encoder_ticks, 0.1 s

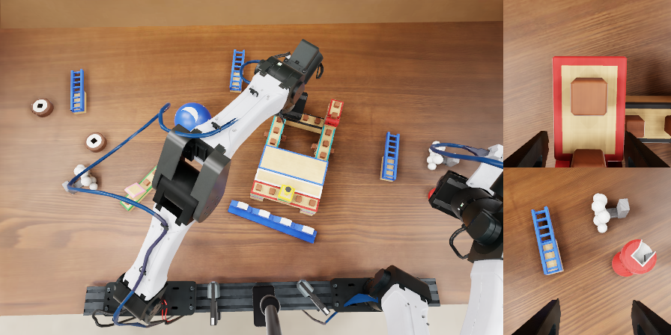R joints -30 48 47 -53 -2 -2, 201 -363 194, 51 -28 -82, -47 -88 1, 47. L joints -37 140 121 -55 -7 -18, 446 -58 64, 30 -9 -95, -30 -95 -1, 47. Camera 61 29 780, 30 -1 -95, -2 -100 0
1702,2597,2579,1444,2031,2022,47,1631,3642,3430,1424,1967,1845,47

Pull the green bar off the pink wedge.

1702,2597,2579,1444,2031,2022,47,1631,3607,3472,1367,1964,1841,48
